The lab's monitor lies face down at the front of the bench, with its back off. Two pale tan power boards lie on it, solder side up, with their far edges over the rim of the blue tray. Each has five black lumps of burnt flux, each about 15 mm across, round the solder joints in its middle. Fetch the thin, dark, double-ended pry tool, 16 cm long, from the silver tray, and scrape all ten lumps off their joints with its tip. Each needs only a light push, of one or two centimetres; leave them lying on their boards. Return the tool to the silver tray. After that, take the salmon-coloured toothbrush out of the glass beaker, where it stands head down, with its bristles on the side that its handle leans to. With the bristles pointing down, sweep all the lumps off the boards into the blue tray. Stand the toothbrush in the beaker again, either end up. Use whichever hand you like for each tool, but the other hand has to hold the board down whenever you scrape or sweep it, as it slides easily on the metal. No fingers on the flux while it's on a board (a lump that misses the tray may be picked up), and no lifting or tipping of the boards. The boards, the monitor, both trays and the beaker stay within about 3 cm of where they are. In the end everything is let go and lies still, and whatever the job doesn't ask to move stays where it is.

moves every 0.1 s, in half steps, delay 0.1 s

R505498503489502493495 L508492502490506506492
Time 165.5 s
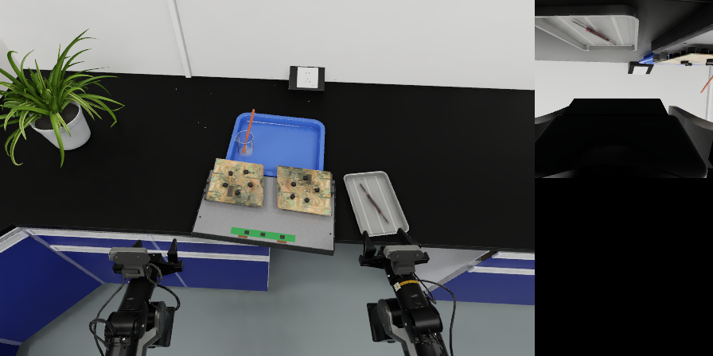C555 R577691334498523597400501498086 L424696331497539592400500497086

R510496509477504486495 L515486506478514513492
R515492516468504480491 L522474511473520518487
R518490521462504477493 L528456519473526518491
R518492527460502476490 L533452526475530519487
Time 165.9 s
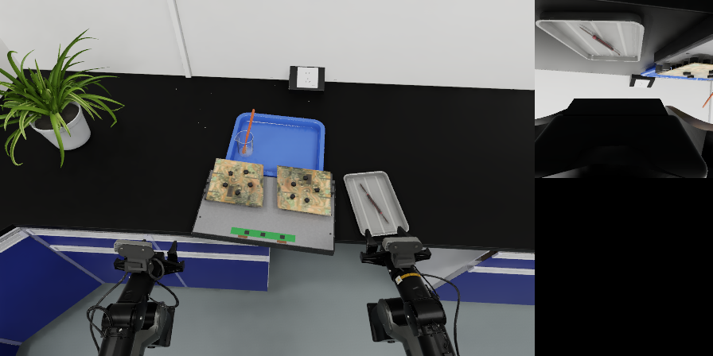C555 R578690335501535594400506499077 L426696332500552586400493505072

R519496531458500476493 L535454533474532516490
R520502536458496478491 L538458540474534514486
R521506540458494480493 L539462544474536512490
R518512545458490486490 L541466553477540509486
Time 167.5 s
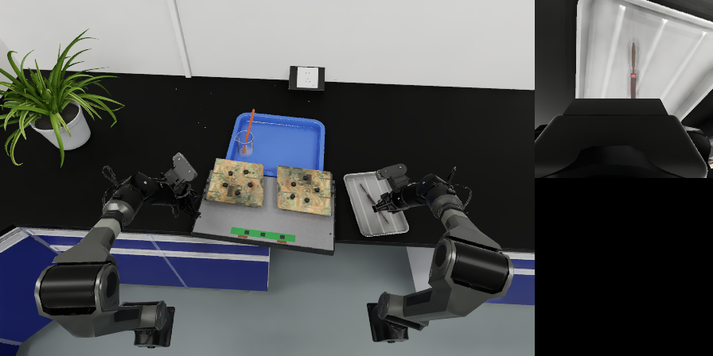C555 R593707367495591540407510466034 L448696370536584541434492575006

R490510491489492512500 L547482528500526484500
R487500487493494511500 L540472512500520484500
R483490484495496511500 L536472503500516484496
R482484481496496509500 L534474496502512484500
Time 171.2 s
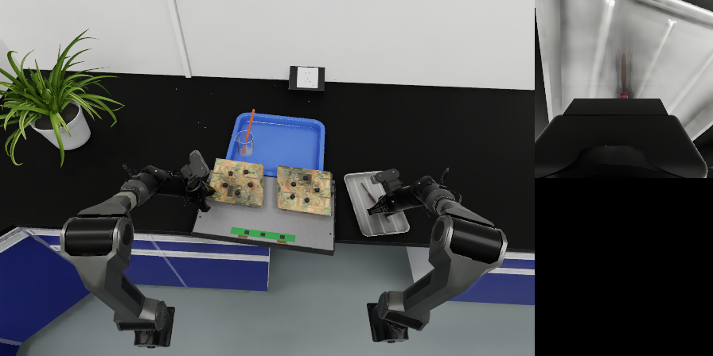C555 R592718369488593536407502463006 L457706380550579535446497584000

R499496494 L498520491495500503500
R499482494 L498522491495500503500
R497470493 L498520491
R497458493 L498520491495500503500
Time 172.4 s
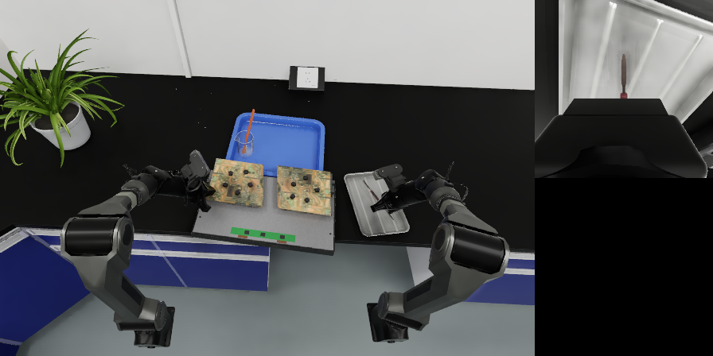C555 R592711368488593533408502461006 L457706380550579535445497584000

R499472506 L498520491495502503500
R499478504 L498520491495502503500
R499480504 L498520491495502503500
R499478504 L498520491495502503500
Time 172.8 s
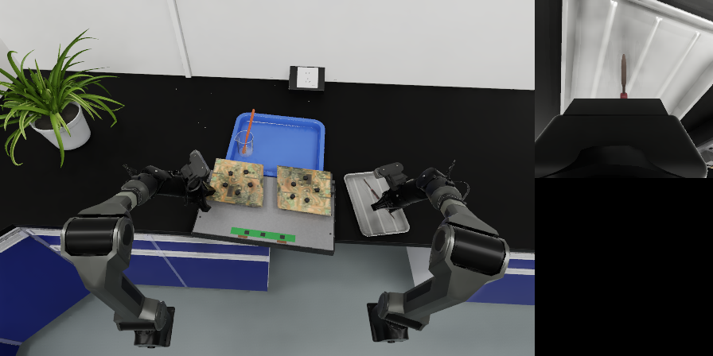C555 R592709368488593534408502461006 L457706380550579535445497584000

R499482504 L498520491495502503500
R499490504 L498520491495502503500
L498520491495502503500
L498520491495502503500
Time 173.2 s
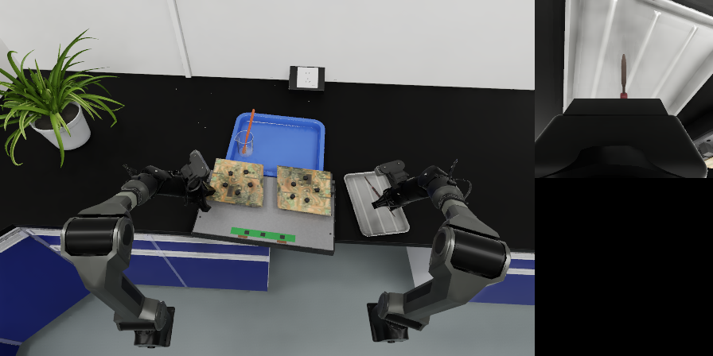C555 R591707368488593535408502462006 L457706380550579535445497584000

L498520491495502503500
L498520491495502503500
L498520491495502503500
L498520491495502503500
L498520491495502503500
R485488503501492496495 L498520491495502503500
R472478506502482492495 L498520491495502503500
R453468509503470488495 L498520491495502503500
R443462513503462486495 L498520491495502503500
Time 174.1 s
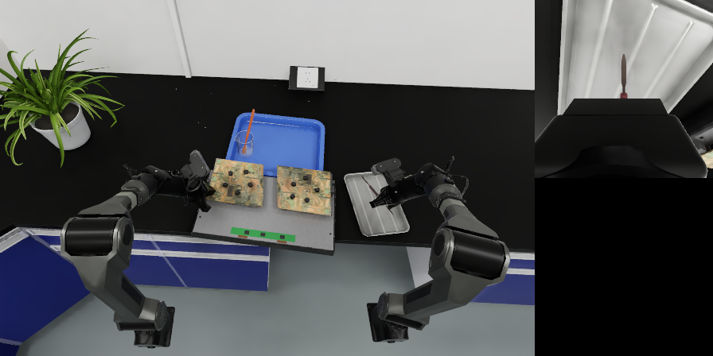C555 R588705369488593535410505456006 L457706380550579535445497584000

R435464515506460485495 L498520491495502503500
R434468517506458483495 L498520491495502503500
R431474521506458483495 L498520491495502503500
R431476523507458481495 L498520491495502503500
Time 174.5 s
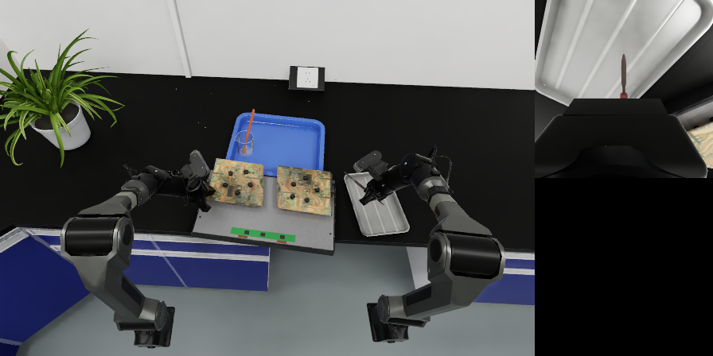C555 R577699373488593534423513437006 L457706380550579535445497584000

R428480524507458481495 L498520491495502503500
R426484526509458481495 L498520491495502503500
R426484528509458481495 L498520491495502503500
R425484529510458482495 L498520491495502503500
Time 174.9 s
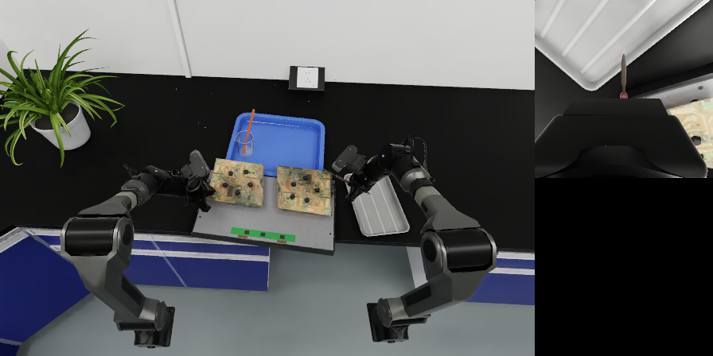C555 R564694377488593535442522422006 L457706380550579535445497584000

R449488523508470485495 L498520491495502503500
R449488523508472485495 L498520491495502503500
R443486525510470484495 L498520491495502503500
R453488524510474486495 L498520491495502503500
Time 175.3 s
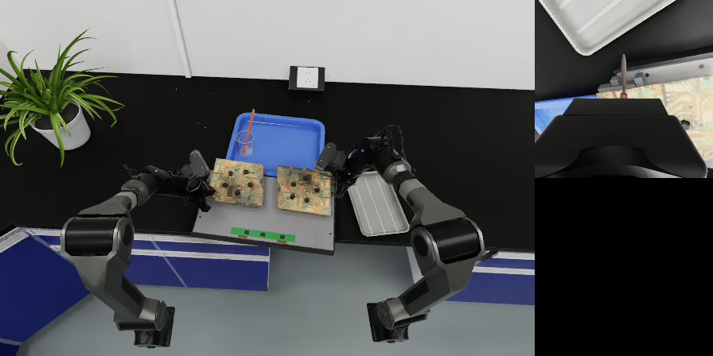C555 R553692380488593535458528413006 L457706380550579535445497584000

R447484524511472486495 L498520491495502503500
R440482527511468486495 L498520491495502503500
R448482527511472486495 L498520491495502503500
R441482525513470487495 L498520491495502503500
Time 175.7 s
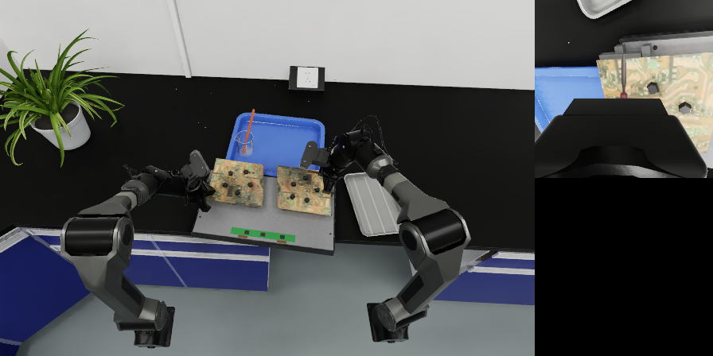C555 R543690384488592537474533409006 L457706380550579535445497584000

R436480526516470485495 L498520491495502503500
R445478526515472487495 L498520491495502503500
R438478526515472487495 L498520491495502503500
R431478529515470487495 L498520491495502503500
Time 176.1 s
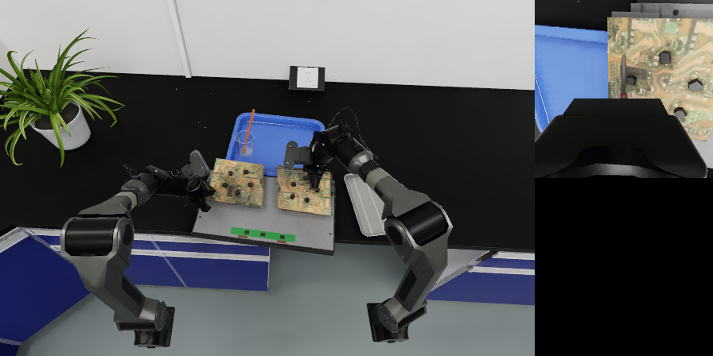C555 R531688387487591539491538408006 L457706380550579535445497584000

R440478529517472488495 L498520491495502503500
R436480526517470488495 L498520491495502503500
R436480526519472488495 L498520491495502503500
R438480526519474488495 L498520491495502503500
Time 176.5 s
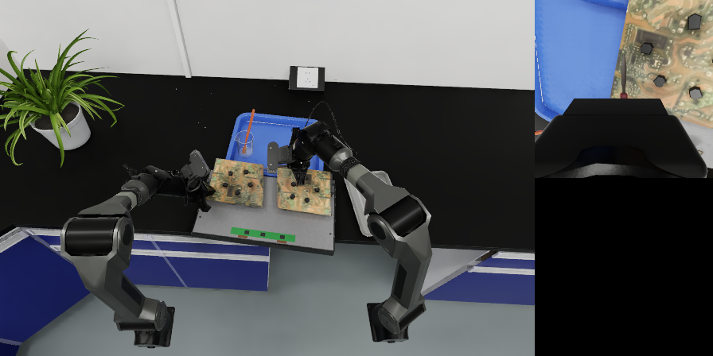C555 R519688390486590541507542410006 L457706380550579535445497584000

R462480522516482492495 L498520491495502503500
R473490518516486494495 L498520491495502503500
R481496518515488495495 L498520491495502503500
R483496521515488495495 L498520491495502503500
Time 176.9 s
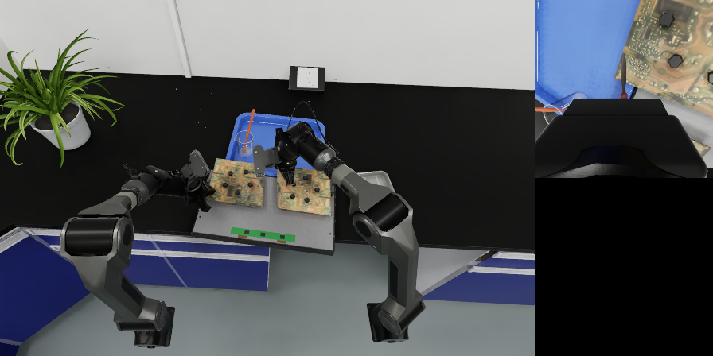C555 R511689392486590542518544412006 L457706380550579535445497584000

R480492522517488498495 L498520491495502503500
R482488523516490500495 L498520491495502503500
R491478522516494502495 L498520491495502503500
R495472521516496502495 L498520491495502503500
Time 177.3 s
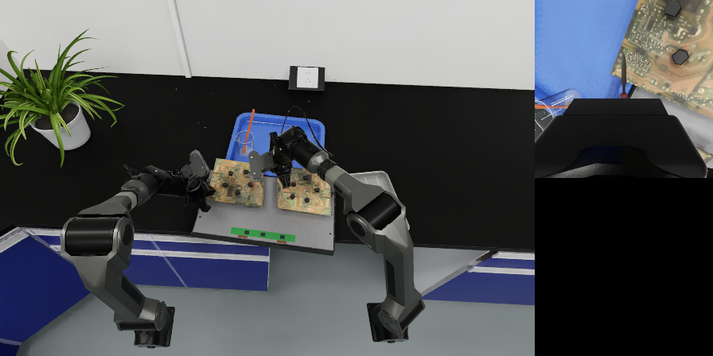C555 R508694392486590541523543413006 L457706380550579535445497584000

R499468520516496502495 L498520491495502503500
R499466520516496502495 L498520491495502503500
R500472518516496502495 L498520491495502503500
R500480518516496502495 L498520491495502503500
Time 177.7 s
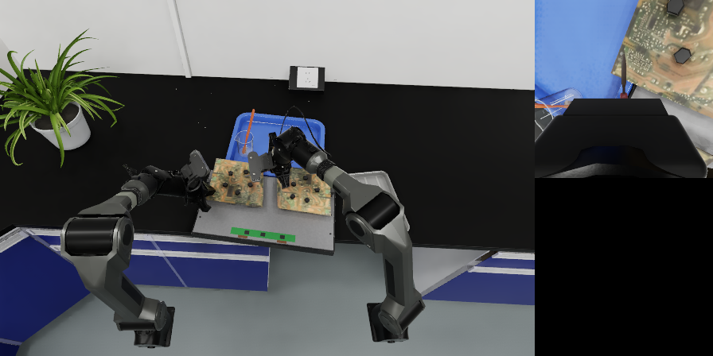C555 R507694392486590542523544413006 L457706380550579535445497584000

R501488515512496503495 L498520491495502503500
R502494511510498502495 L498520491495502503500
R502492509510498502495 L498520491495502503500
R502488509508498502495 L498520491495502503500
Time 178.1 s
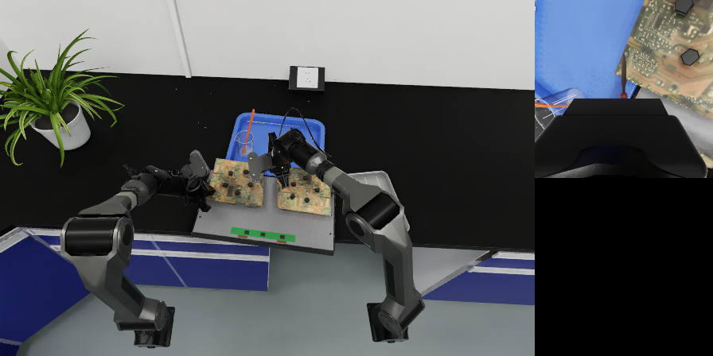C555 R507695393485589544524546415006 L457706380550579535445497584000

R504482509508498502495 L498520491495502503500
R504480509508498502495 L498520491495502503500
R502480509508498502495 L498520491495502503500
R504480509508500502495 L498520491495502503500
R504480509508500502495 L498520491495502503500
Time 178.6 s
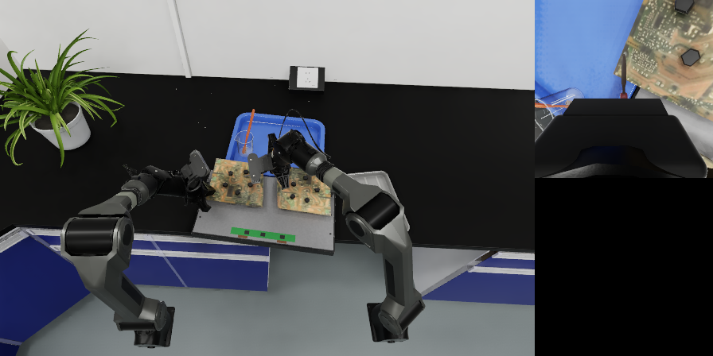C555 R507695394485588545524547415006 L457706380550579535445497584000

R504484507506500501495 L498520491495502503500
R503492505 L498520491495502503500
R503498503 L498520491495502503500
L498520491495502503500
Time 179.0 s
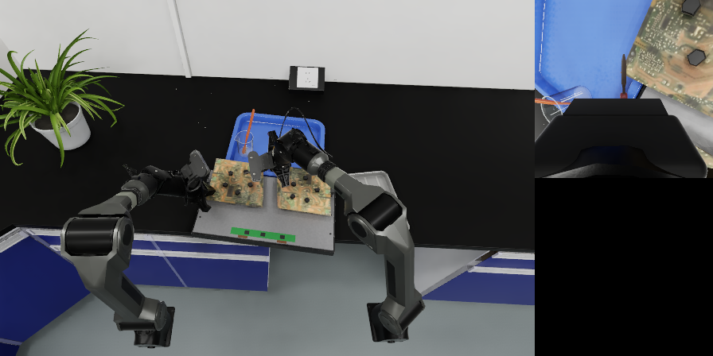C555 R507693394484587547524549416006 L457706380550579535445497584000

L498520491495502503500
L498520491495502503500
L498520491495502503500
L498520491495502503500
R502522500 L498520491495502503500
R501544502500500498495 L498520491495502503500
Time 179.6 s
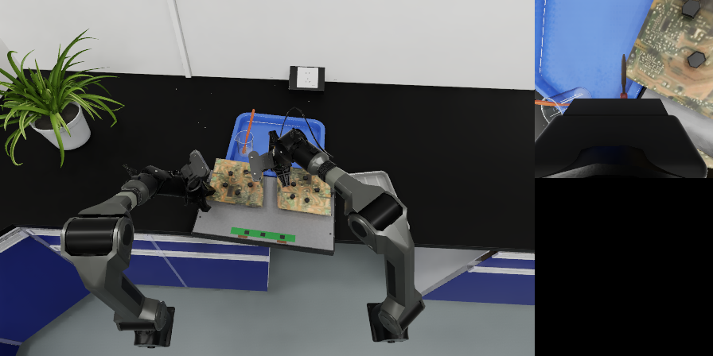C555 R507693394484587547524549416006 L457706380550579535445497584000

R503538507 L498520491495502503500
R500524510 L498520491495502503500
R497510522 L498520491495502503500
R496506534 L498520491495502503500
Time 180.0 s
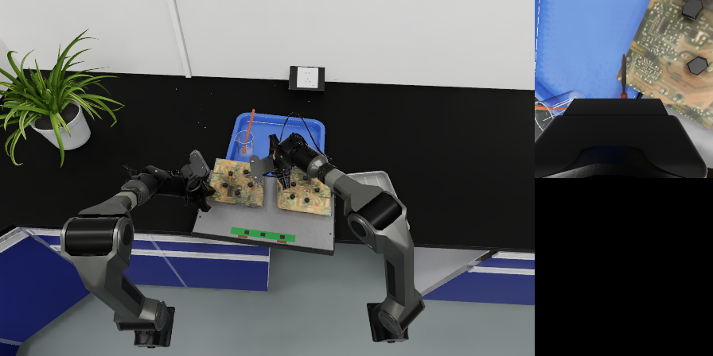C555 R508697395484587548525550417006 L457706380550579535445497584000

R496504534 L498520491495502503500
R498504526 L498520491495502503500
R500486508 L498520491495502503500
R499470496 L498520491495502503500
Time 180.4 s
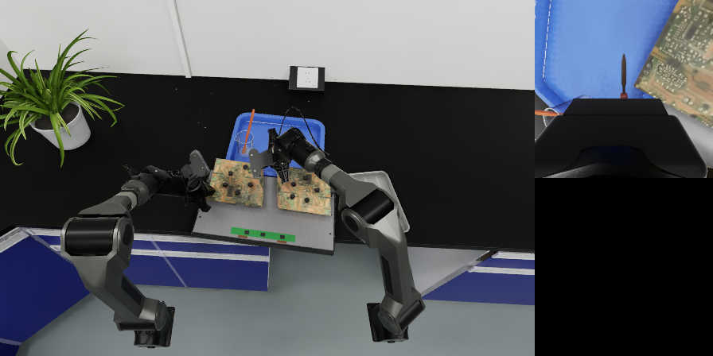C555 R507697401485586549524551418006 L457706380550579535445497584000

R473470475 L498520491495502503500
R446478458 L498520491495502503500
R440490457 L498520491495502503500
R441496455 L498520491495502503500
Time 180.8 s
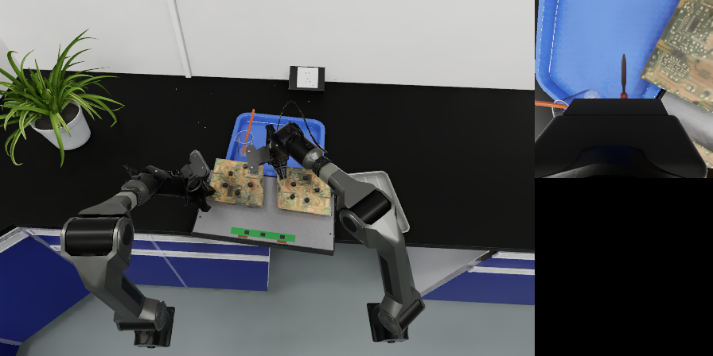C555 R504692399485586549525551418006 L457706380550579535445497584000

R448500461 L498520491495502503500
R469524474 L498520491495502503500
R483546486 L498520491495502503500
R493544496 L498520491495502503500
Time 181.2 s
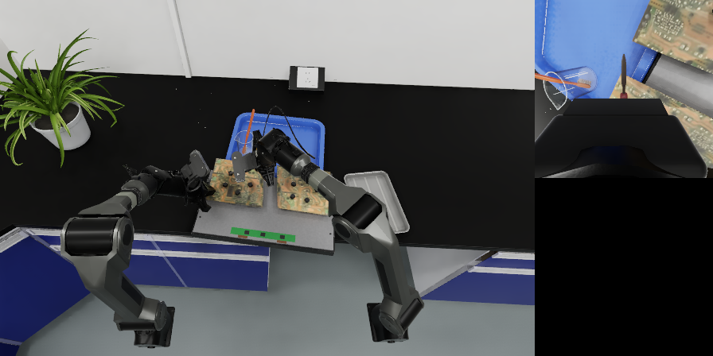C555 R496693394484586548525550417006 L457706380550579535445497584000

R495528505 L498520491495502503500
R493508519 L498520491495502503500
R493500529 L498520491495502503500
R496500532 L498520491495502503500
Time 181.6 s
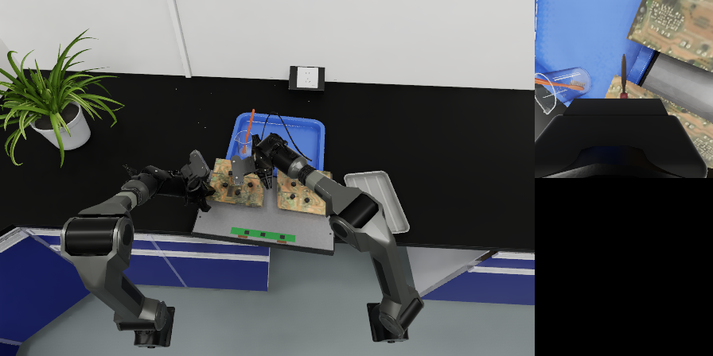C555 R495697396484586548525550417006 L457706380550579535445497584000

R500498525 L498520491495502503500
R502480509 L498520491495502503500
R501464494 L498520491495502503500
R497468460 L498520491495502503500
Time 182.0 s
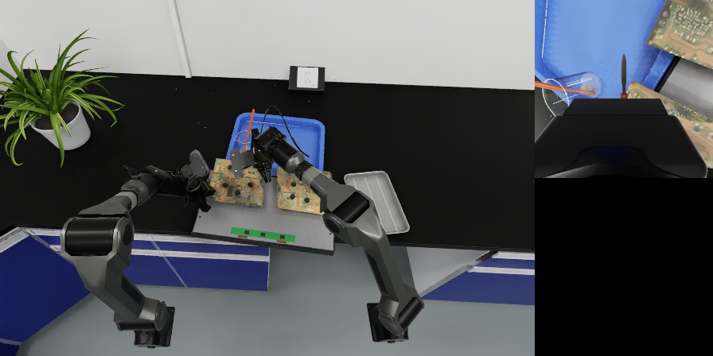C555 R495696401485586549525551417006 L457706380550579535445497584000

R492482430 L498520491495502503500
R484494410 L498520491495502503500
R479494433 L498520491495502503500
R479492442 L498520491495502503500
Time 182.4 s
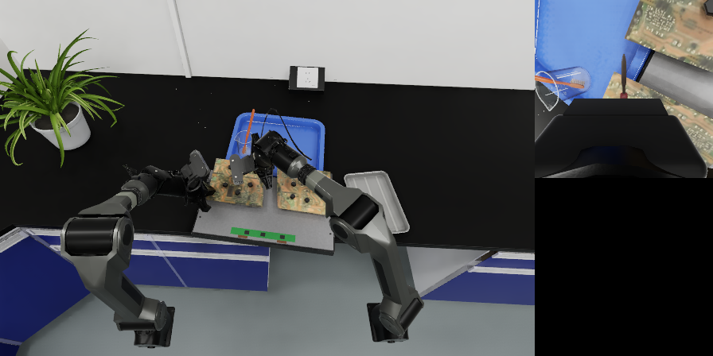C555 R495694391486588546526548416006 L457706380550579535445497584000

R485494441 L498520491495502503500
R492518455 L498520491495502503500
R491542475 L498520491495502503500
R491538494 L498520491495502503500
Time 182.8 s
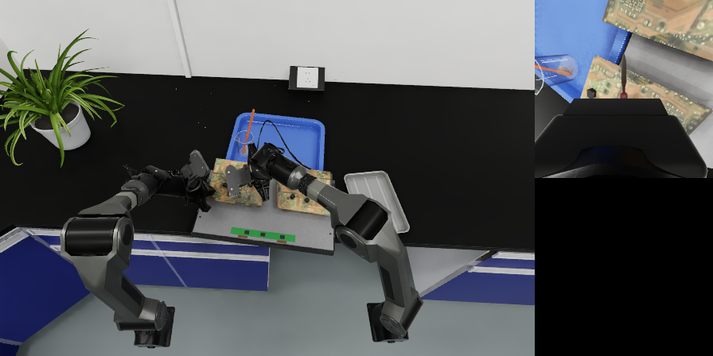C555 R493695383485587547525549417006 L457706380550579535445497584000

R495522505 L498520491495502503500
R495508519 L498520491495502503500
R495506530 L498520491495502503500
R498506534 L498520491495502503500
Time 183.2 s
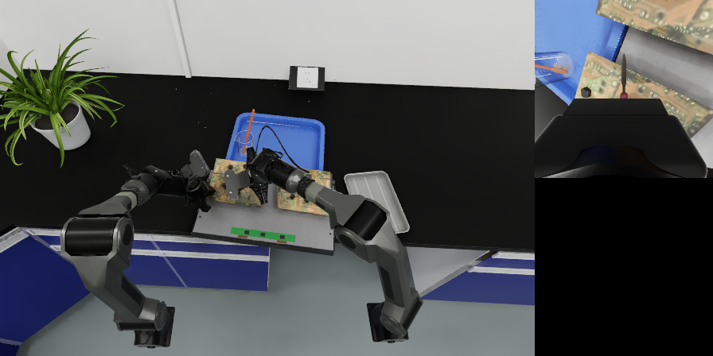C555 R491698384484586548524551417006 L457706380550579535445497584000

R502504527 L498520491495502503500
R504486511 L498520491495502503500
R503468497 L498520491495502503500
R522474468 L498520491495502503500
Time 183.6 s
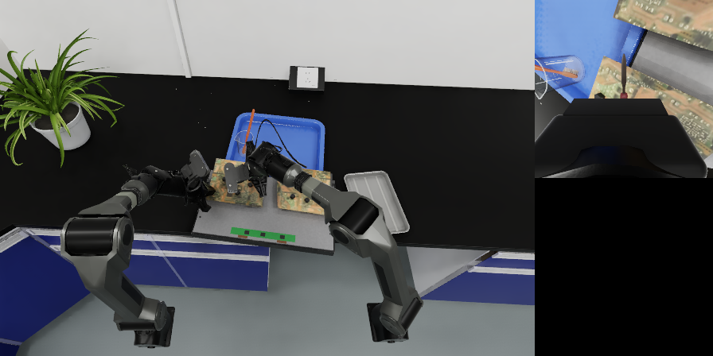C555 R491696389484586549524551418006 L457706380550579535445497584000

R538488443 L498520491495502503500
R550502430 L498520491495502503500
R543504432 L498520491495502503500
R540504437 L498520491495502503500
